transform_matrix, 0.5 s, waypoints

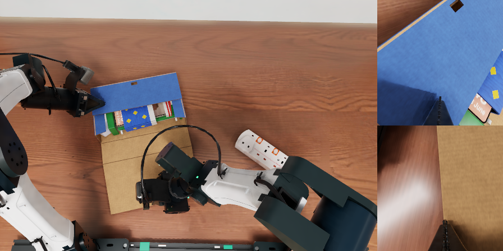R 127 91 24, -22 61 -76, 97 24 -8, 3. L 391 267 78, 28 -67 -69, -56 -70 45, 0. Camera 43 1 750, 39 1 -92, 2 -100 -1
right matrix: -0.135 0.967 -0.216 0.127 0.757 0.241 0.607 0.091 0.639 -0.081 -0.765 0.024; gripper: 0.003
left matrix: 0.783 -0.556 0.278 0.391 -0.259 -0.698 -0.667 0.267 0.565 0.451 -0.691 0.078; gripper: 0.000

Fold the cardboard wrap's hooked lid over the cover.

right matrix: 0.002 0.924 -0.381 0.145 0.777 0.238 0.582 0.099 0.629 -0.298 -0.718 0.080; gripper: 0.000
left matrix: 0.783 -0.557 0.278 0.390 -0.260 -0.698 -0.667 0.268 0.565 0.450 -0.691 0.076
